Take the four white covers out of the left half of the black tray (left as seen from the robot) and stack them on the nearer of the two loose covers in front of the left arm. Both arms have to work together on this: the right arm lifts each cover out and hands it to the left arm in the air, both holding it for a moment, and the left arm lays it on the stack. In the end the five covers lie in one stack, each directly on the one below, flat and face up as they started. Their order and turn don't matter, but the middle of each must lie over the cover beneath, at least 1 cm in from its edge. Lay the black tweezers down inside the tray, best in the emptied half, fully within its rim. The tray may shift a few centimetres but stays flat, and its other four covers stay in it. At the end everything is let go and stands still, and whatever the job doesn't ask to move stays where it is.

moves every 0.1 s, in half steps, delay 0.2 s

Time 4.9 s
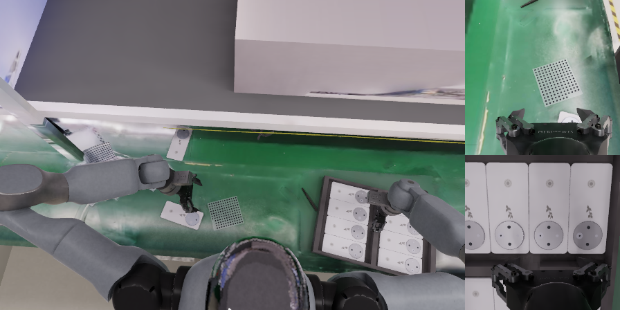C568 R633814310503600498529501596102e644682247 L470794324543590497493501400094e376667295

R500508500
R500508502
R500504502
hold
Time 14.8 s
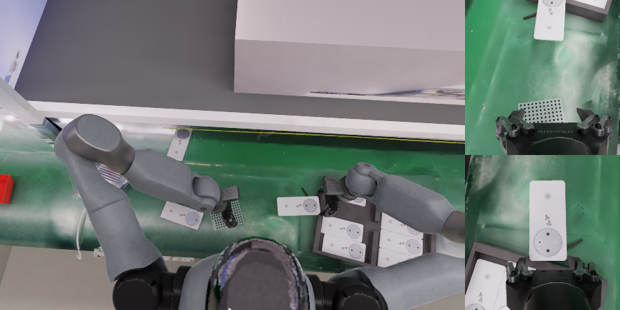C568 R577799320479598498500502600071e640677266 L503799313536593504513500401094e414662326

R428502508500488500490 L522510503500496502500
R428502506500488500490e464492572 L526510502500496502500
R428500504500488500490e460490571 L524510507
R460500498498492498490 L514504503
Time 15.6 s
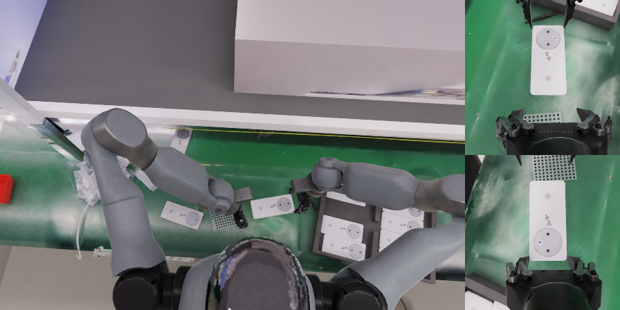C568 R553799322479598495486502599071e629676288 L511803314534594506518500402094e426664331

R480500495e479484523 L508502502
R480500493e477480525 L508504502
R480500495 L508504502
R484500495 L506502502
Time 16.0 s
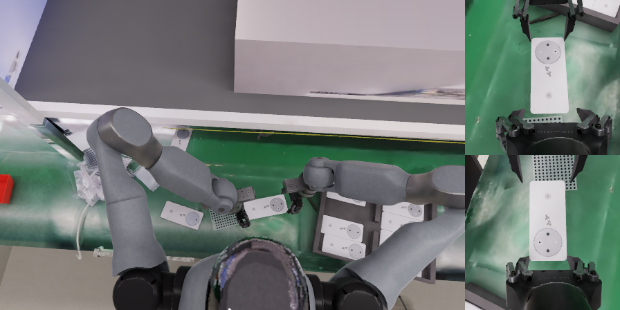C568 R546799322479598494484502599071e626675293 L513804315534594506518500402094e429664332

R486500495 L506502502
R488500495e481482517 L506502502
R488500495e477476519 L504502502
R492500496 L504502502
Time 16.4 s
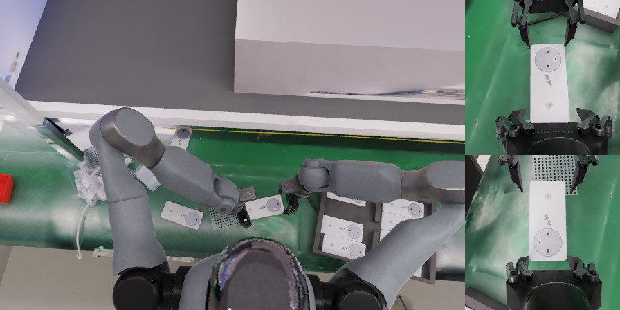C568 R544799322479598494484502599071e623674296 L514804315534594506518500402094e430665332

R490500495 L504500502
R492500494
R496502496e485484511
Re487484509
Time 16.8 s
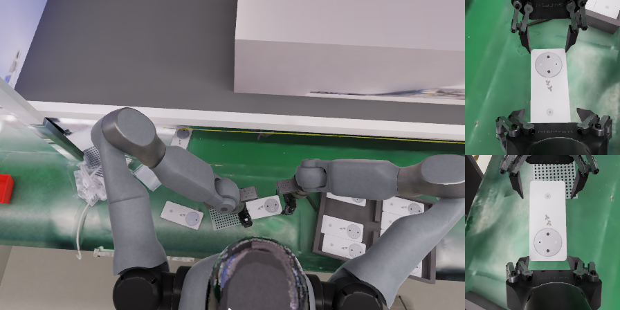C568 R542799321479598494484502599071e620671299 L515804315534594506518500402094e431665332

hold
hold
hold
hold
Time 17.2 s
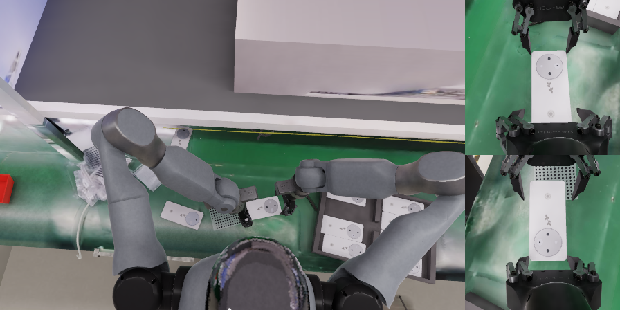C568 R541799321479598494484502599071e618669300 L515804315534594507518500402094e431665332

L500500498500498502462
L500500498500498502462
L502500498500500500472
L500502498500500500486
L500502498500500500486
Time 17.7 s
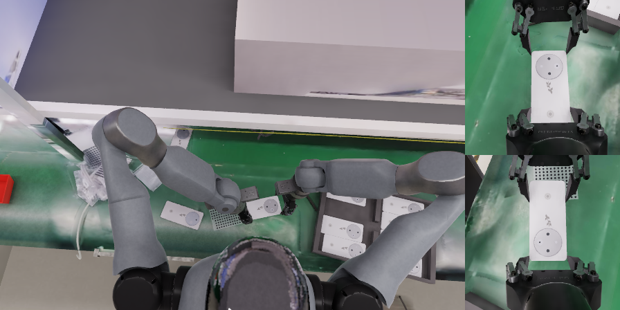C568 R541799321479598494484502599071e618669300 L515804315534594507519500402071e431665333

L500500500500500500486
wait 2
R498498500500500500514
R498498500500500500511
R500500500500500500508
hold
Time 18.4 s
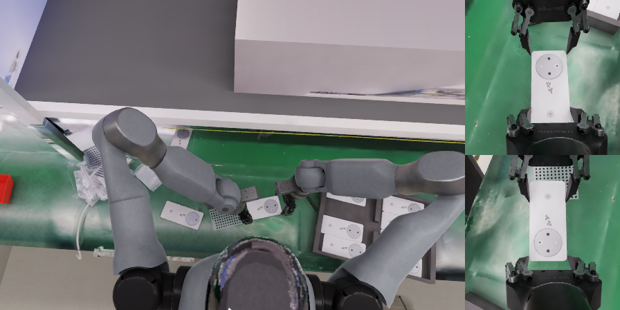C568 R541799321479598494483502599073e618669300 L515804315534594507519500402071e431665333

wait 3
R520498503502504500500 L482502497500504500490
R539496508502506500500 L464504494500506500490
R557496507502508500500 L445508491500508500490
R564498504502510500500e526476462 L441508488500510500490
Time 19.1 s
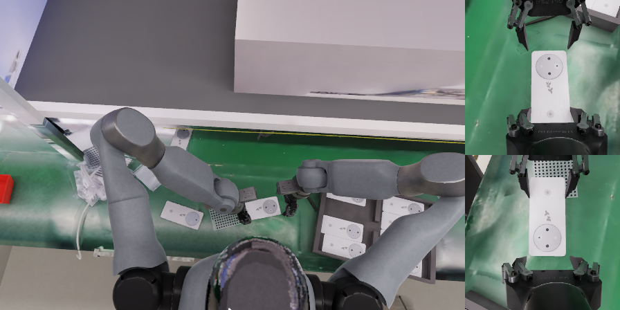C568 R542798321479598495484502599081e619669299 L514805315534594507517501401071e430665332

R570502498500512500500e526478458 L437508486498510500490
R572504494500510498500 L439506486498510500490
R572506492502510498500 L435506490500510500490
R568506490502512500500 L437506488500510500490
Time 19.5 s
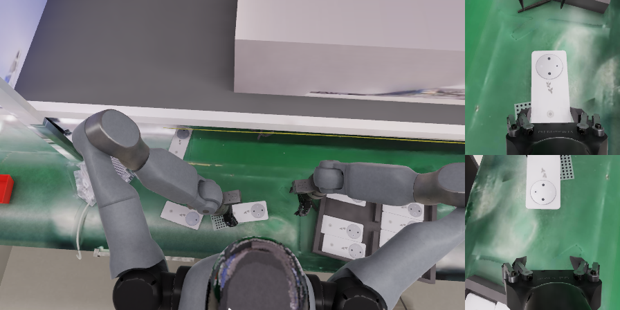C568 R556798321479598497491501600081e626665290 L500806313534594504509501400071e421662329

R565508486500512500500 L437508486500510502490
R567508488500510500500 L439508488500510500490e455494477
R570506492502510500500 L437506488498510500490e450494473
R572506492502512500500 L437506488498508500490
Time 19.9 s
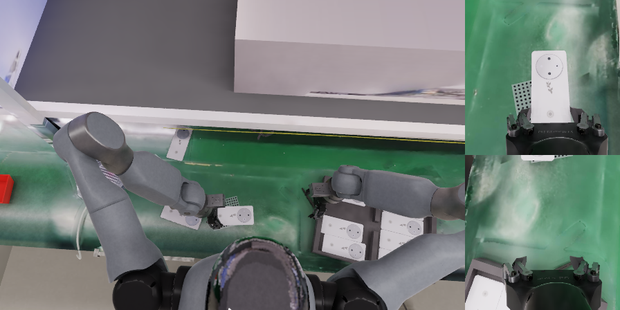C568 R570800319479598499498500600081e632665279 L487808310534594501500501400071e414659325

R570508490502512500500 L439506490500510500490
R570508490502512500500 L437508488500510500490
R570506490502512500500 L437508490500510500490
R570506492502512500500 L435508490500510502490
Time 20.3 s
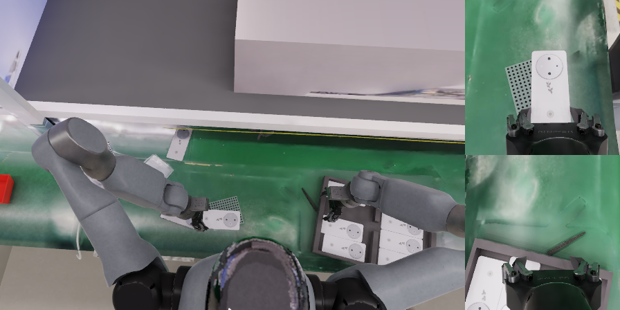C568 R584801316479598502506499600081e638666267 L474809308535594498492501400071e405657320

R570508492502510500500 L435508492500508502490e466492472
R570508492502510498500 L437508492500508500490e464494470
R572508490502512498500 L437508492500510500490
R570506492502512500500e514532433 L436508494500510500490
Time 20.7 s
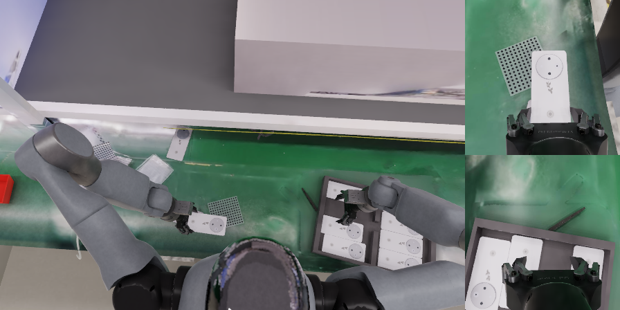C568 R596802314479598504512498599081e641668256 L463811306534594496485501401071e400655316

R570506492502512500500e512536433 L436508494500510500490
R570506494502512500500 L436508494500510502490
R542504497502508500500 L462504496e481498483
R538504498502506500500 L466504498500504500490e479500481
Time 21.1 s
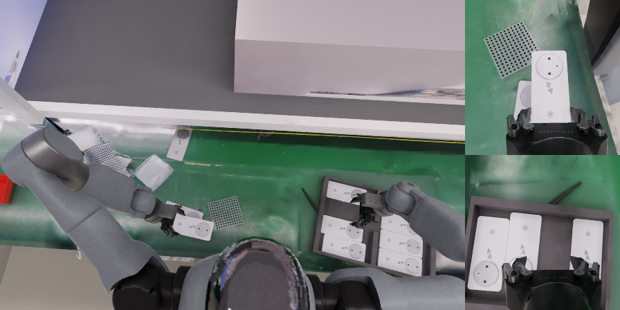C568 R611804312480598507520497598081e644674243 L448812303534594493476501403071e396653311

R542504495500506500500 L464504496500506498490
R548506493500508498500 L458506497500504502490
R526502496 L476502499
R522502497 L482502499500502500490
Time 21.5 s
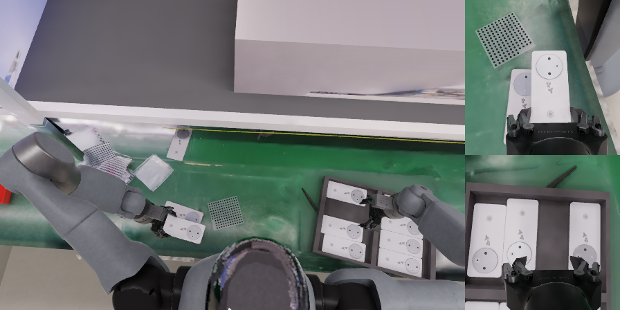C568 R619805310480598508525497597081e644674239 L441813302533594491472501404071e393652308

R522502499502502500500 L482502497500504498490
R526502496500504500500 L478502497
R522502497 L482502499500502500490
R518500499500504500500 L486502499
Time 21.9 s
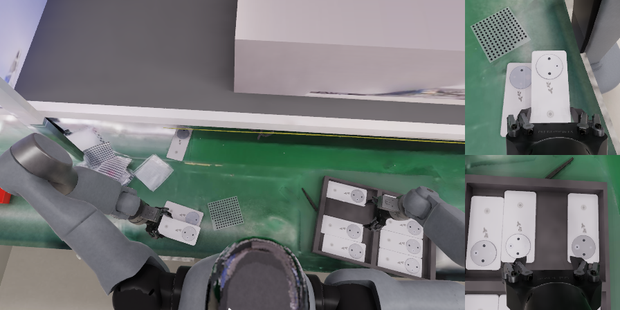C568 R624805310480598509526496596081e644673239 L437814302533594491470501405071e392652308

R514502499 L490502499500502500490
R514502497 L490502499
R514502497 L488502499500502500490
R514502497502502498500 L488500501
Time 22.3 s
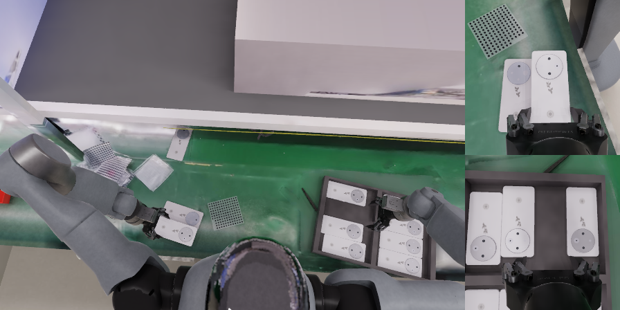C568 R626805309480598509528497596081e643672239 L434814301533594490469501405071e392652307

R510500501 L494500502
hold
hold
hold
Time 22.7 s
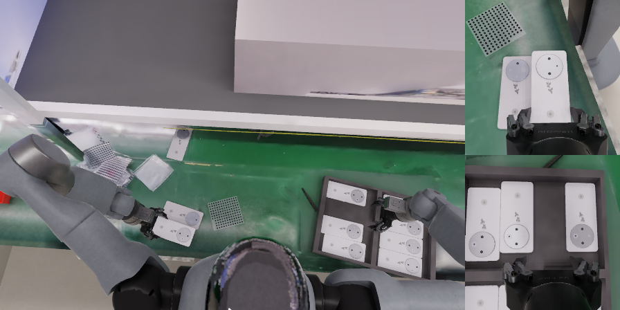C568 R629806309481598510529496596081e643673239 L432814301533594490468501405071e392652307

R498524498 L505502514
R496550496498500502500 L512504529
R498548492 L517504545
R502528502 L519504551502502500490
R502510506 L519506549
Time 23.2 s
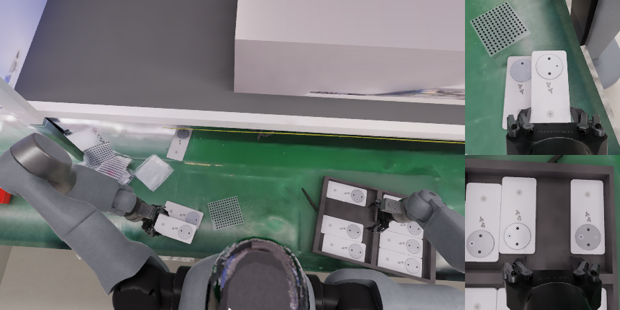C568 R628810308481598509527497596081e644681235 L433815304533594490468501405071e392652308

R493502512 L516506539
R498500504 L512506533e500512506
L505504520e496508500
L503510512
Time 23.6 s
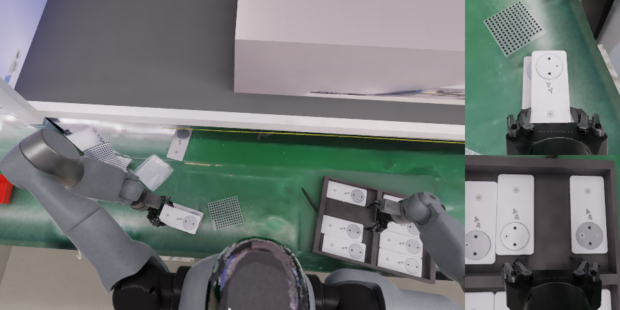C568 R628814309480598510529497596081e643695227 L438816313533594490467502406071e395654311

L502514508
L503514510
L503512510
L502510508
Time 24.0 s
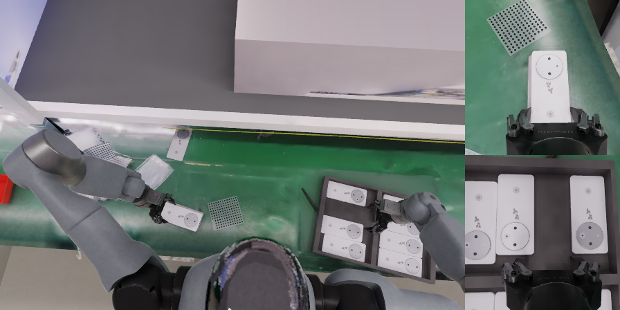C568 R628814309480598509529497596081e643695227 L438818316533594490467502406071e395656312

L502510508
L502508508
L502508504
L500508502
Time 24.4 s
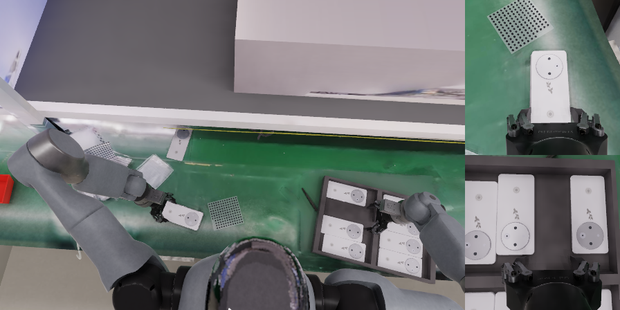C568 R628814308480598509529497596081e643695227 L439820317533594490467502406071e395658314

L500506502
L500502504
hold
hold
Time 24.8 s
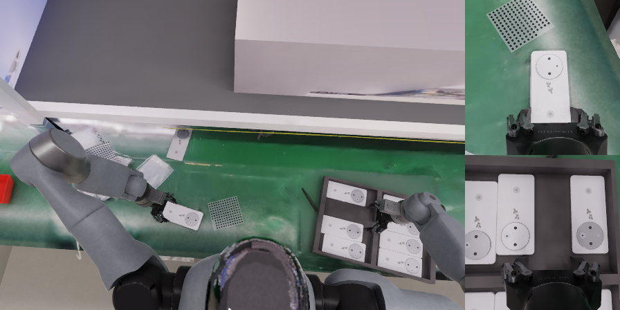C568 R628814308480598509529497596081e643695227 L439821317533594490467501406071e396660314

hold
R496500502 L500500500500500500523
R494500502 L502500500500500500523
R490500503 L500496500500500500518
R490500503 L500490500500500500506
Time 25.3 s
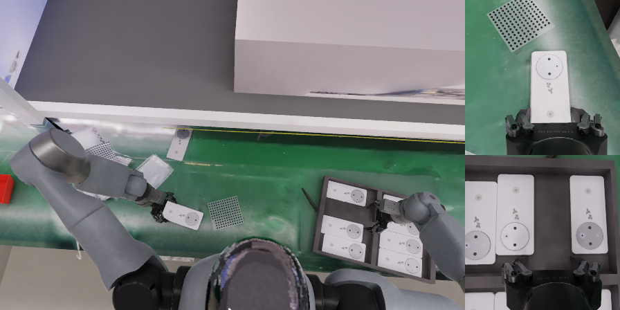C568 R628814309480598509529497596081e643695227 L439821318533594490467502406081e396659314

R490500505 L498476500
R492500504 L496464498
R492500508 L496462498
R493500510 L496470496
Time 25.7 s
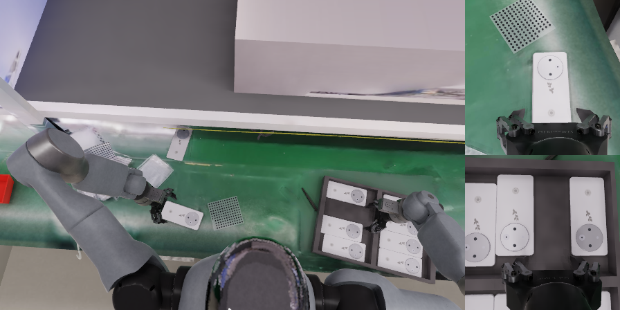C568 R627814309481598509529497596081e643697226 L438818318532594491467502406093e396657313

R495498510 L496476496
R497498510 L496480496
R498500506 L498484496
R496500504 L498486496
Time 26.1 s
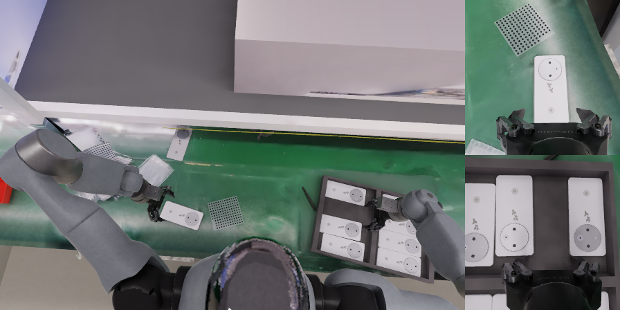C568 R627814311481598509529497596081e642700226 L437812319533594491467502406093e395651310

R496500504 L500492496
R498498506 L500496496e492502492
R499498510 L500498496e492502492
R499498512
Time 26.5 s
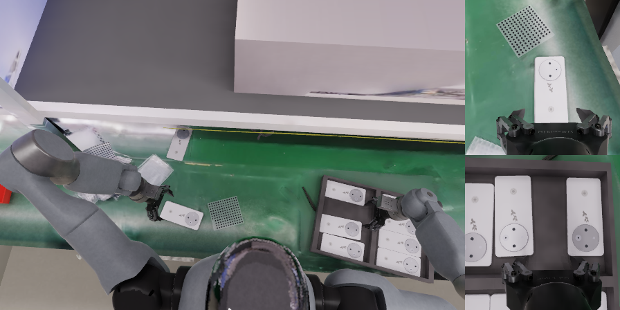C568 R627814311481598509529497596081e642701226 L437810319533594491467502406093e395649308

R499498512
R498498506
R496500502
hold
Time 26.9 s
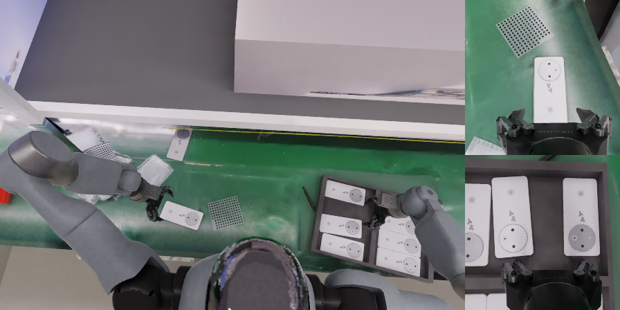C568 R627813313481598509529497596081e642704226 L437809318533594490467502406093e394649307

hold
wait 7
R508498500
R516494497
R502494472498496500500
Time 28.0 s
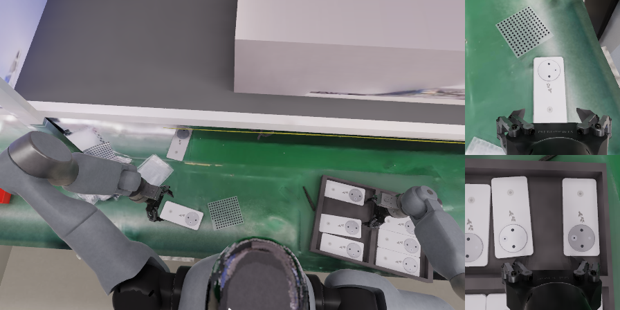C568 R627813313480598509529497596081e642704226 L437809318533594490467502406093e394649307

R487498449496492498500
R483502449494492498500
R485504453492492498500e506396562
R489504453492492496500e499430544
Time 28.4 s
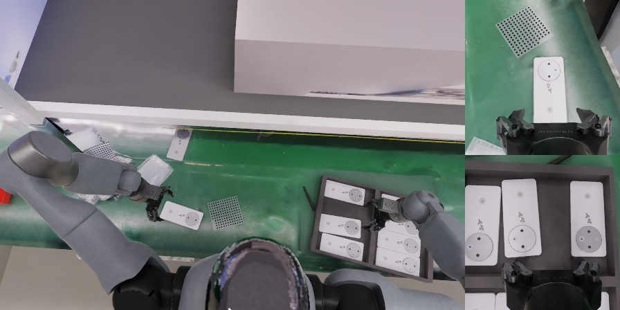C568 R624812309478597509527497596081e644691229 L437809318533594490467502406093e394649307

R489502459494492498500
R490498473496494500500
R495498480
R497500486
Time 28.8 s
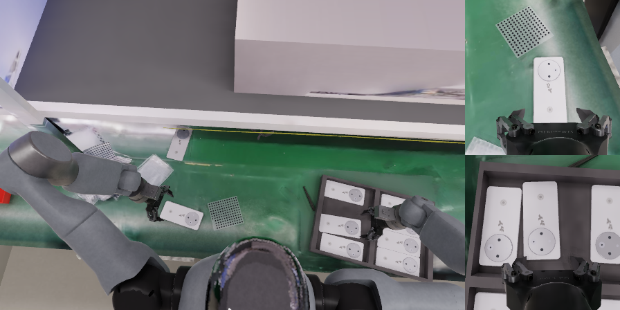C568 R621812301478598505523501597081e644677237 L437809318533594490467502406093e394649307

R496500494
R494502500
R494502504
R496502502
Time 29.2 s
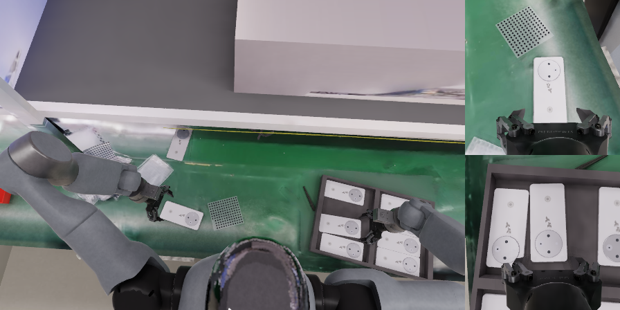C568 R619812298478598503522502597081e644674239 L437809318533594490467502406093e394649307

R500506502
R504510500
R506508500
R508504500
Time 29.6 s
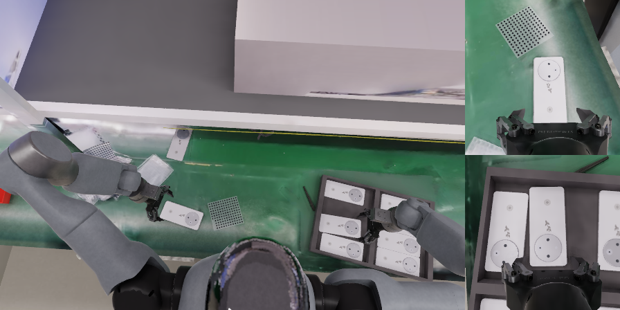C568 R617813299478597503522502598081e644677238 L437809318533594490467502406093e394649307

R508502502
R508502500
R508500500
R508500500
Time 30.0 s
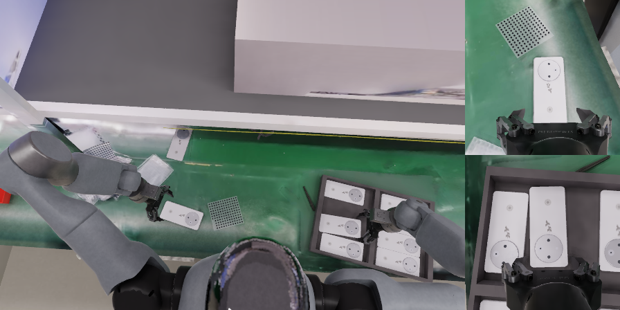C568 R617814299478597503522502598081e644678237 L437809318533594490467502406093e394649307

R506500502
R504500502
hold
hold
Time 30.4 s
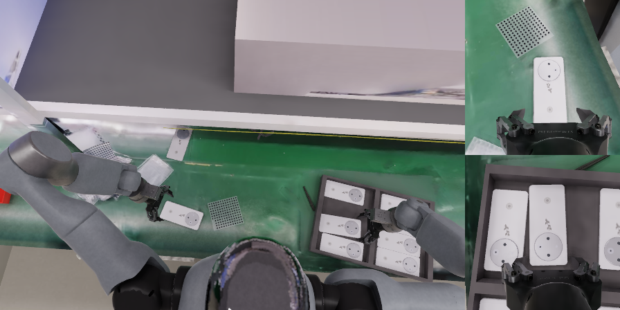C568 R618814299478598503522502598081e644678237 L437809318533594490467502406093e394649307

hold
R502500500500498500475 L514498499500498500500
R502500500500498500475 L528496498500494500500
R500500500500500500482 L544494493500492500500
R500500500500500500486 L550492491498492500500
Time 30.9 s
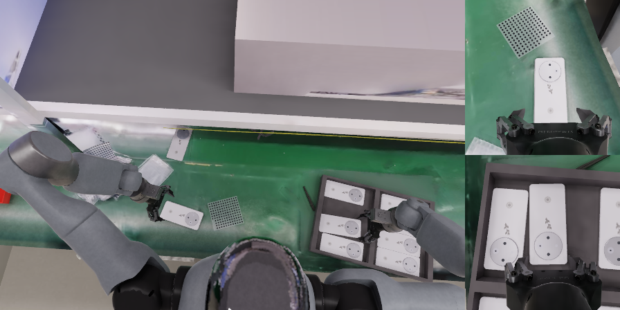C568 R619814299479598503521502598073e644678237 L439809318533594491469502405093e394649308

R502488500500500500486 L554492491498492498500
R506476498500500500486 L550492495500492500500e498508502
R508452500 L550492491500492500500e496508502
R508436500 L554492491500492498500
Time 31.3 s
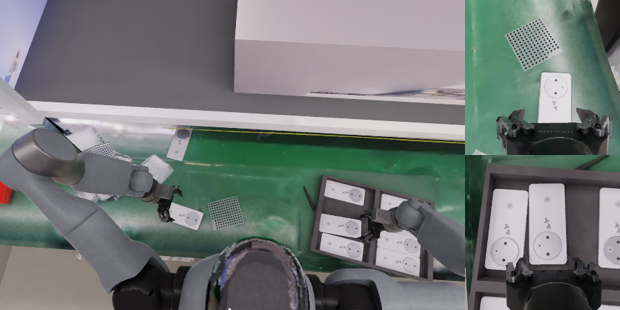C568 R619812299478598503522502598071e644675238 L448808318533594493475501403093e396649309

R490448507500494498490 L552494491500492498500
R470468508500492498490 L550492493500490498500
R445478513500492500490 L550492493498490500500
R437480522500490500490 L550492493498492500500
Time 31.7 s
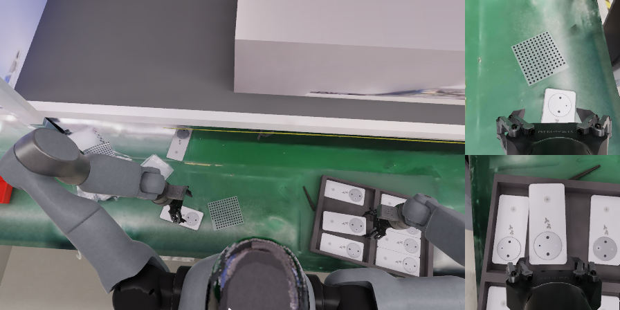C568 R618803299479598503520502598071e641663243 L459806317534594495482502402093e396651310

R429488524500488502490 L552492493500492500500
R429494524500488502490 L550492491500492500500e503518512
R429498522500490502490 L552492491500492498500e501520512
R427498522502490502490 L552492493500490498500
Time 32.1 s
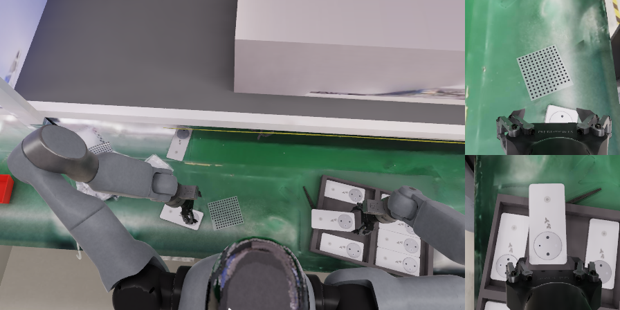C568 R606800304479598501514502599071e642665245 L469804316533594497489501401093e399653313

R429500522500488502490 L550494493500492500500
R429500522500488502490 L550494493500492500500
R433500522500490500490e486496571 L550492493500492500500
R431500518498490500490 L550492493500492498500
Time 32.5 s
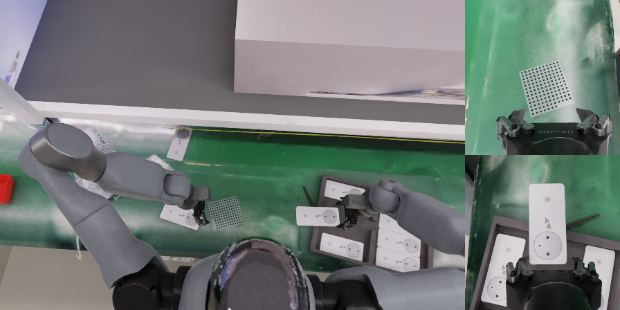C568 R593799309478598500507501600071e642668253 L479803315534594500497501400093e401656317

R431500520500488500490 L550492493500492498500
R433500522500488500490 L548494493500492500500
R431500520498488500490 L550494493500492500500
R433500522500488500490 L550494495500492500500e552498525
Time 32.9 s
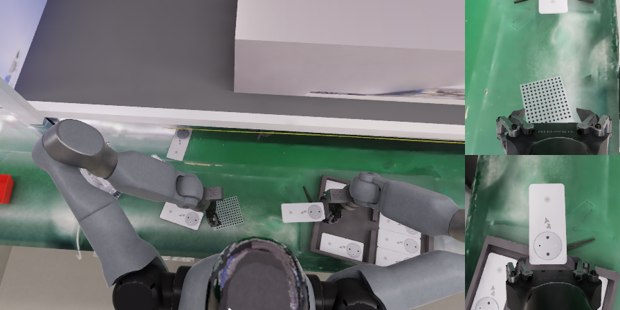C568 R581799313479598499501501600071e638667266 L488801314534594502503501400093e405658320

R435500524500488500490 L550496495500492500500e558496527
R435500524500490500490 L550498501500492500500
R433500524502490500490 L550504503500490500500
R433500520500490500490 L550506505502490500500
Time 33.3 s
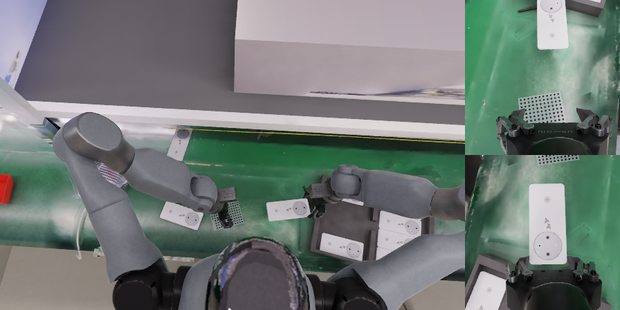C568 R565799318478598497493502600071e631666282 L499800313534594504510500401093e415659326

R437500512500490500490 L544512505500492500500e553508521
R446500507500492500490 L536514506500494500500e549504517
R456500501500492500490 L527512510502494500500
R476500503 L514506505
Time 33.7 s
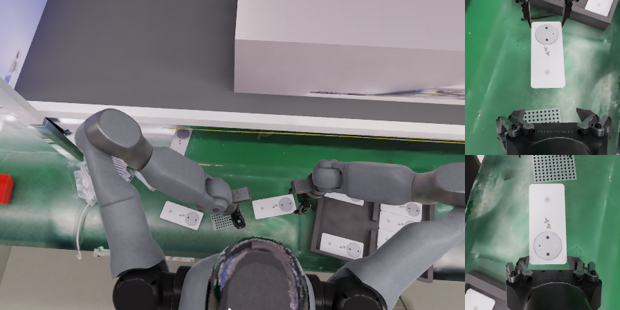C568 R552799322479598496487502599071e624667293 L509801313534594506517500401093e424662330

R480500499 L514506505
R478500495e477488521 L516508505
R476498495e473484524 L514508505
R484498495 L510506505
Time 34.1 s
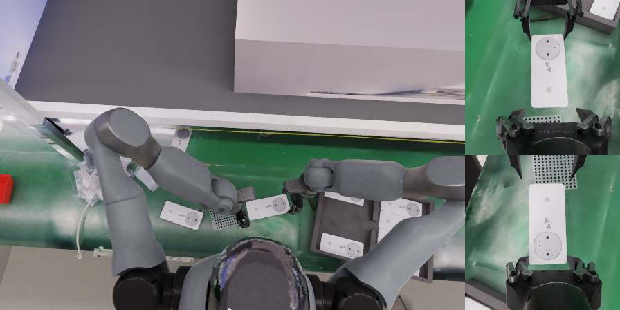C568 R548799322479598495484501599071e621668297 L512802314534594507519500402093e428664331

R486498497 L510506503
R486498497 L508504504
R486500497e479486515 L508504504
R488500495e475482518 L508504504
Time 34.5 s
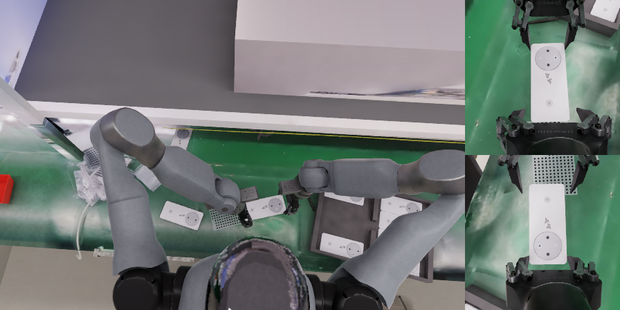C568 R544799321479598495484501599071e618666300 L515803315534594507518500402093e430665332

R490498497 L508506504
R494498496 L504504504
hold
Re492492504
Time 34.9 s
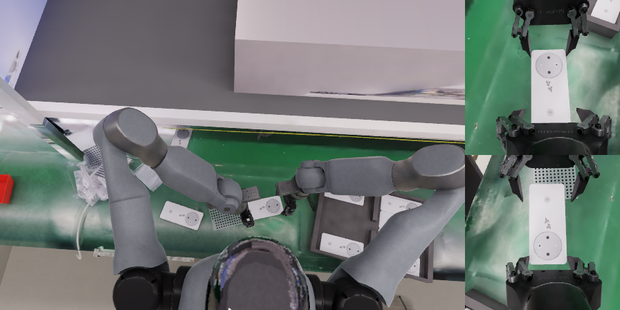C568 R541799321479598495484501599071e614664302 L516804315534594507518500402093e432666333

Re492492504
hold
hold
hold
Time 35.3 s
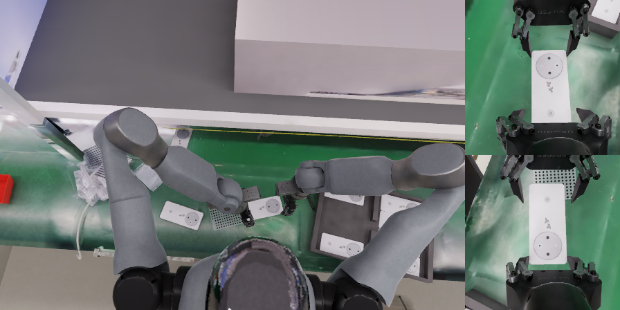C568 R541799321479598495484501599071e613663303 L516804315534594507519500402093e432666333

hold
L500500498500500500462
L502500498500500500462
L502500498500500500473
L500500500500500500486
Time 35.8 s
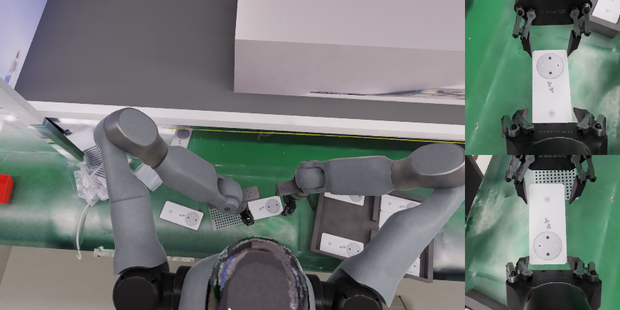C568 R541799321479598495484501599071e613663303 L516804315533594507519501402077e432666333

L500500500500500500486
L500500500500500500486
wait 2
R498500500500500500514
R498500500500500500511
R500500500500500500508
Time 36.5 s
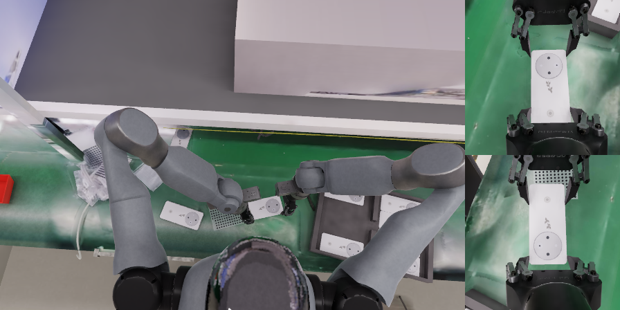C568 R541799321479598495484501599072e613663303 L516804315533594507519500402071e432666333

hold
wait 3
R520498505500504500500 L482502499500504500490
R539496510500506502500 L464504496500508500490
R557498509498508504500 L443506489498508500490
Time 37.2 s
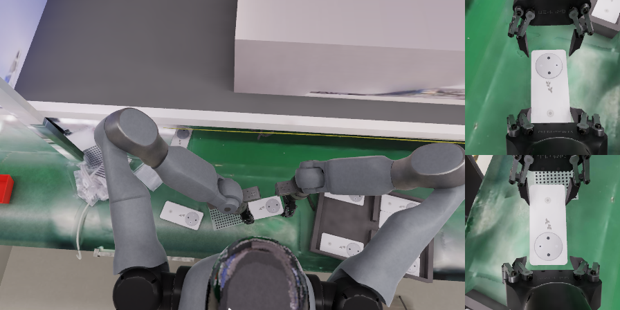C568 R541798321479598495484502599081e614662302 L516804315534594507518501402071e431666333

R567500508498512504500 L437506488498510500490
R572502506500512504500 L433508488498510502490
R572504502500512504500 L435506488500510502490
R572506498498512502500 L435506486500510500490
